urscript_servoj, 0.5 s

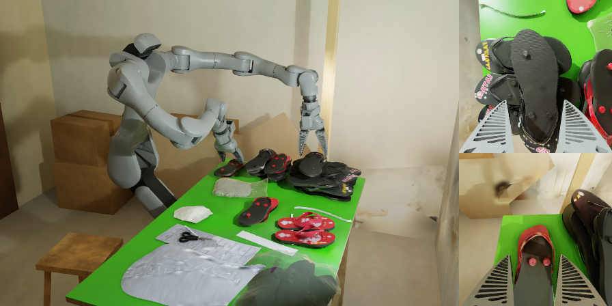R joints -19 -5 -83 -106 69 -66 -19, 266 305 54, 4 58 -82, 100 -8 0, 90. L joints -15 39 90 -66 0 25 -77, 656 272 151, 13 0 -99, -99 3 -13, 103. Camera 965 -1667 859, -32 88 -34, 94 34 0
servoj([-0.3319, -0.0938, -1.4430, -1.8457, 1.1981, -1.1493, -0.3377]) # right
rq_move(65) # right
servoj([-0.2615, 0.6884, 1.5790, -1.1501, 0.0018, 0.4296, -1.3495]) # left
rq_move(35) # left

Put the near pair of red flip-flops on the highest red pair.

servoj([-0.3037, -0.1102, -1.5247, -1.8168, 1.1943, -1.0537, -0.3268]) # right
rq_move(61) # right
rq_move(34) # left
